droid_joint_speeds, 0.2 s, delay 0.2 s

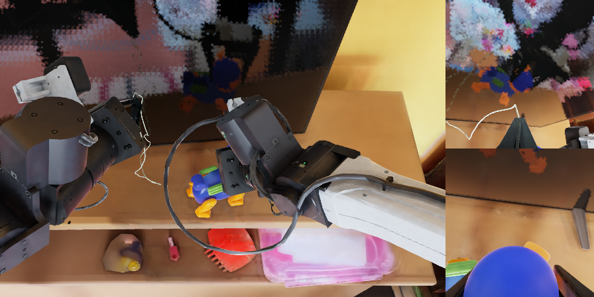R joints 43 94 60 -21 14 24, 327 -57 111, 57 20 -80, 28 -96 -4, 55. L joints -40 68 47 -1 -18 -52, 329 98 255, 87 -33 -37, -1 -75 66, 0. Camera 8 3 721, 48 -4 -87, -2 -100 4

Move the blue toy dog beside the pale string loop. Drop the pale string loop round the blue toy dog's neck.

[0.01, -0.01, -0.02, 0.03, 0.02, 0.01, 0.56, 0.13, 0.01, 0.11, 0.14, 0.47, 0.00, 1.00]
